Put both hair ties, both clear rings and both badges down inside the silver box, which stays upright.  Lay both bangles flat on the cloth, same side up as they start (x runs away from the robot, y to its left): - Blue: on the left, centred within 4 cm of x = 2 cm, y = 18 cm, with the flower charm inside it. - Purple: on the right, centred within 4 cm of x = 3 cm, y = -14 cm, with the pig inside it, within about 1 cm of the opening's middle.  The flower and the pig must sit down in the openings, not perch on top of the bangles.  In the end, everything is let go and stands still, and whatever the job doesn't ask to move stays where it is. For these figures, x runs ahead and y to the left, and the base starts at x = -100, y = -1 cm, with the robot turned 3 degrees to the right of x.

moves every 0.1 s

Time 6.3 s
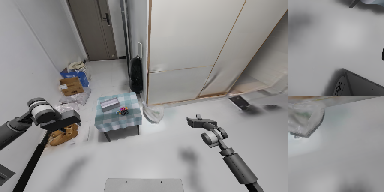C541 R605670375502565576600500497086e609631250 L382651344490597522589498546087e355599274 E500541

B519498489
B519498489
B519497490
B519497490
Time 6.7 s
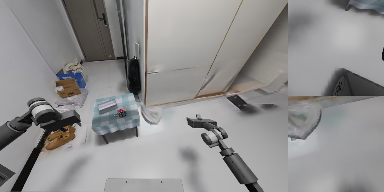C541 R602669373503565576600500497086e606630248 L380651342491597522589498546087e353599272 E500541

B519497489
B520498489
B520498489
B520498489
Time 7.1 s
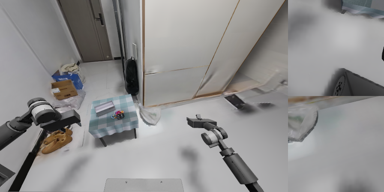C542 R605676372502565576600500498086e610637247 L382657339490597522589498546087e356605269 E500541

B519498490
B519497490
B519497489
B519497489
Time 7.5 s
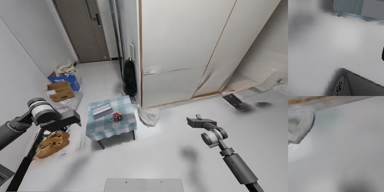C541 R602670372503565576600500496086e605631247 L379651342491597522589498545087e352599272 E500541

B519498489
B519498489
B519498490
B519498490
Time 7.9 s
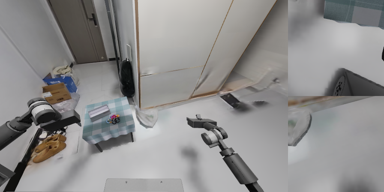C541 R598671375503565576600500497086e602632250 L375652344491597522589498546087e348600274 E500541

B519497489
B519497489
B519497489
B519498489
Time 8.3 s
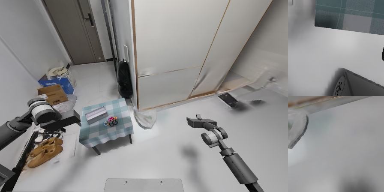C541 R602671372503565576600500496086e605632247 L379652343491597522589498545087e351600273 E500541

B519498489
B519498489
B519498490
B520498490
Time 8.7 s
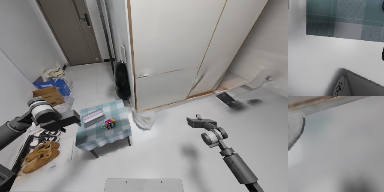C542 R601672367503565576600500497086e605634242 L378654336491597522589498546087e351602266 E500541

B520498490
B520497489
B519497489
B519497489
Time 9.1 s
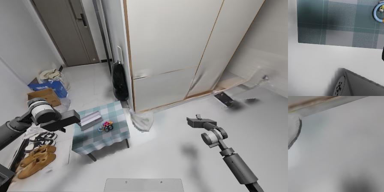C541 R601669373502565576600500497086e606630248 L379651341490597522589498546087e352599271 E500541

B519498489
B519498489
B519498489
B519498489
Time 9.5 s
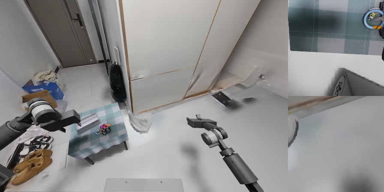C541 R603671373502565576600500497086e608632248 L381653341490597522589498546087e354601271 E500541

B519498490
B519498490
B519498489
B519497489
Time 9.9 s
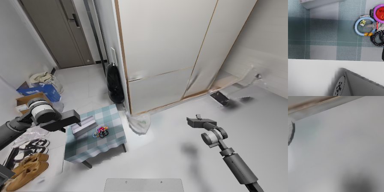C540 R600669377502565576600500498086e605630252 L378651345490597522589498546087e351598275 E500541

B519497489
B519497489
B520498490
B520498490
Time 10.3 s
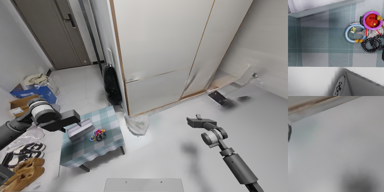C541 R602670371503565576600500497086e607631246 L380652340490597522589498546087e353600270 E500541

B520498489
B519498489
B519498489
B519498489
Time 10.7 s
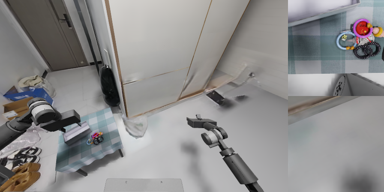C541 R601669372503565576600500497086e605630247 L378651341491597522589498545087e351599271 E500541

B519498490
B519498490
B519498489
B514498492
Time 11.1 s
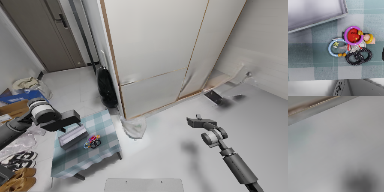C541 R603670371503565576600500496086e606631246 L380651341491597522589498545087e353599271 E500541

B509499495
B505499497
hold
hold
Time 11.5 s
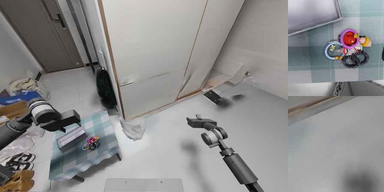C541 R601668373501565576600500498086e607629248 L379650339490597522588498547087e353598268 E503543

hold
E710575
E710575
E664528
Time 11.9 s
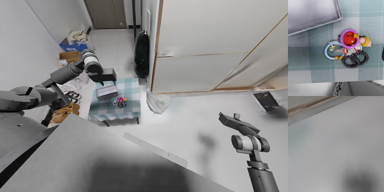C555 R649666322532565568591500458086e603627206 L432648381500597524600498507087e379596327 E526556

E593502
E525500
hold
hold
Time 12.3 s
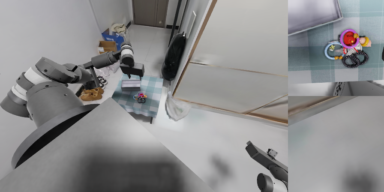C556 R671664271552565555573500432086e592626174 L483646394507597523597498476087e417596358 E542556

L507526491498505502500e505513492
L519583465495518506500e515541472
L523619437493527508500e519557453
L516594438494523505500e513544457
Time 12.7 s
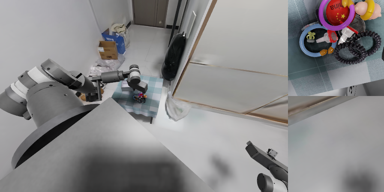C556 R671664271552565555573500432086e592626174 L490680377504599514586503450087e422609348 E542556

L506538470497510502500e504518480
L501506495
hold
hold
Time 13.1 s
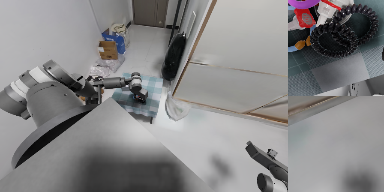C556 R671664271552565555573500432086e592626174 L491686372504599512583503445087e424613343 E542556

hold
L500503496493499502495
L500507493486499504495
L502503496491500502490
L501500499498500500490
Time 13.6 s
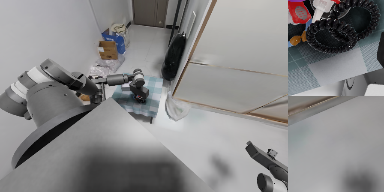C556 R671664271552565555573500432086e592626174 L491687371500600501584500445076e428611346 E542556

L500500500500500500490
L500500500500500500490
L500500500500500500492
L500500500500500500495
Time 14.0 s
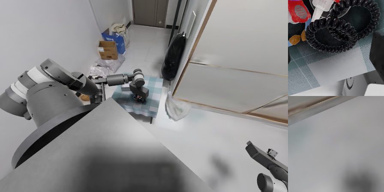C556 R671664271552565555573500432086e592626174 L491688371500600501584500445065e428611346 E542556

hold
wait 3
L500506500
L500512500
L500514499
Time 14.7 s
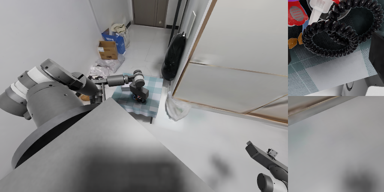C556 R671664271552565555573500432086e592626174 L491690371501600500584500446064e428612345 E542556

L500512500
L500507500
L500505500
L500505500
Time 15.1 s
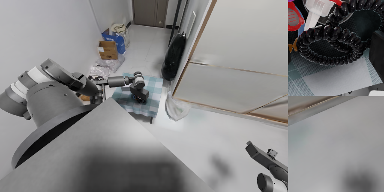C556 R671664271552565555573500432086e592626174 L491694371501600500584500446064e429612344 E542556

L500503499500500500495
L500500499500500500495
L500500500500500500490
L500500500500500500490
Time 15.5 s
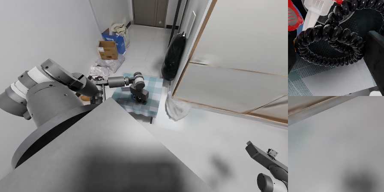C556 R671664271552565555573500432086e592626174 L491694371501600500584500446054e429612344 E542556

L500500500500500500490
L500500500500500500490
L500500500500500500490
L500500500500500500490
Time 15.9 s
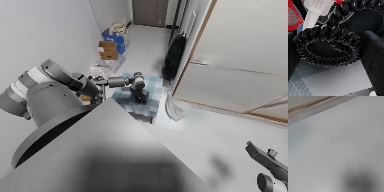C556 R671664271552565555573500432086e592626174 L491694371501600500584500446049e429612344 E542556

L500500500500500500495
L500500500500500500495
L500494500500500500495
L500489500500500500505
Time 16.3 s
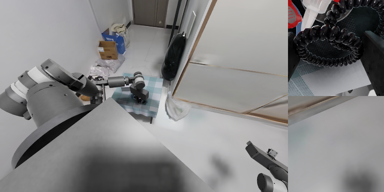C556 R671664271552565555573500432086e592626174 L491693371501600500584500445049e429612344 E542556

L500487500
L500486500
L500486500
L500486501
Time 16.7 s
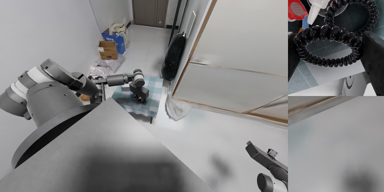C556 R671664271552565555573500432086e592626174 L491687370500600500584500445049e428611345 E542556

L500488501
L500495500
hold
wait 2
L492496512500498501500e497496504
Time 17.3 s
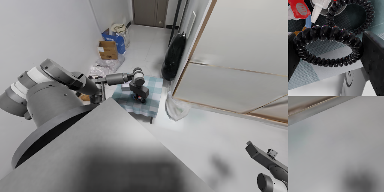C556 R671664271552565555573500432086e592626174 L490684371500600500584500446049e427610347 E542556

L471486539501492501500e485488511
L450472566502487500500e472479516
L440460576504485498500e467473518
L446456566505487496500e469474514
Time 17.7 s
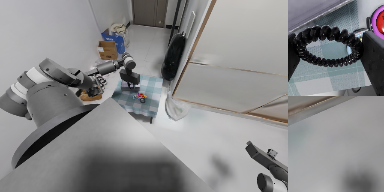C556 R671664271552565555573500432086e592626174 L469671398502600505592500462049e417602352 E542556

L466469541503492497500e481483508
L487487516501497499500e494493504
L498498502
hold
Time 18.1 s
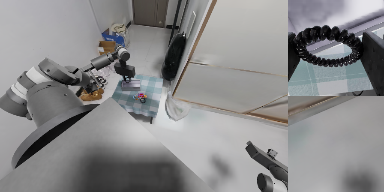C556 R671664271552565555573500432086e592626174 L463665406503600507594499467049e413599354 E542556

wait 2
L500507504501497499500e502504497
L500526513503492498500e507514490
L495547518503487497500e513523483
L490558514503485497500e515526478
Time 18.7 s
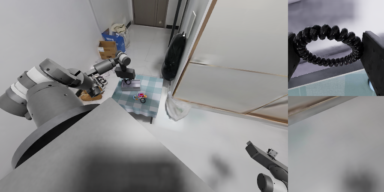C556 R671664271552565555573500432086e592626174 L462680411505599511598497480049e417604350 E542556

L487556505503488499500e514523479
L490539499501493501500e510515485
L496515498500497501500e505505495
hold
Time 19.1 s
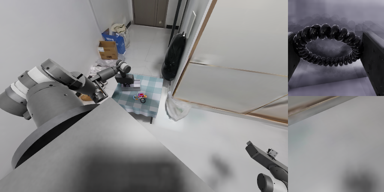C556 R671664271552565555573500432086e592626174 L458693412504599513599498490049e420610344 E542556

hold
hold
hold
L500500500500500500514
L500499500500500500509
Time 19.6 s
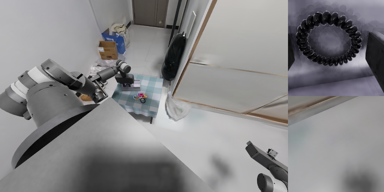C556 R671664271552565555573500432086e592626174 L459693412504599513599498490059e420610344 E542556

hold
hold
hold
hold
L503493499e499499501
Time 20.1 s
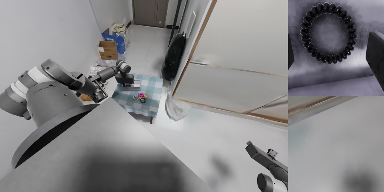C556 R671664271552565555573500432086e592626174 L459692411504599513599497490059e420610345 E542556

L509475496e498498502
L513457491499500499500e498497503
L513449487e497497503
L509453487501500500500e497497503
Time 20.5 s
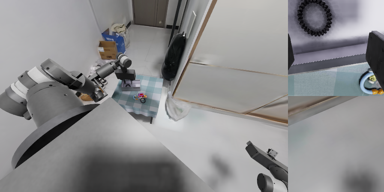C556 R671664271552565555573500432086e592626174 L464674407504599513599497490059e419609345 E542556

L503470490e498498502
L500489496e499499501
hold
hold
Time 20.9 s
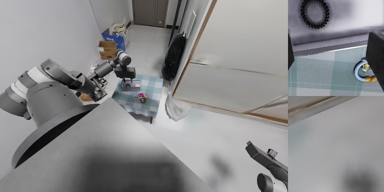C556 R671664271552565555573500432086e592626174 L464669405504599513599497490059e419609345 E542556

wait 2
L506507493500499501500e505504498
L523523476499498502500e514512490
L542537454498499502500e524521480
L556540440499499501500e530525472
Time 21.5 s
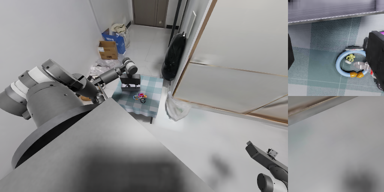C556 R671664271552565555573500432086e592626174 L477680392501599512600499493059e425615340 E542556

L562533435500499499500e532523469
L556521442501500498500e527518472
L537511462501500498500e517510481
L515504485e506504492
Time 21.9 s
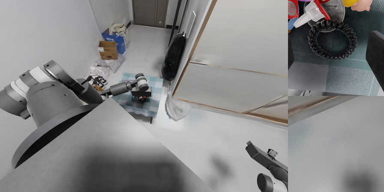C556 R671664271552565555573500432086e592626174 L497688372504599513600497494059e436621330 E542556

L502501497
hold
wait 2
L500503499492500502504
L500506497485500504500
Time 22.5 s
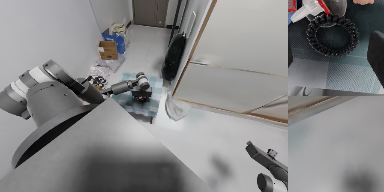C556 R671664271552565555573500432086e592626174 L497689371501600505600499494061e438620332 E542556

L502508499491500502500
L502511500
L501513500
L500512500
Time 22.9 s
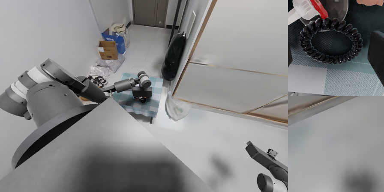C556 R671664271552565555573500432086e592626174 L497694371500600500600500494062e441618334 E542556

L500511499
L500506500
L500504500
L500504500
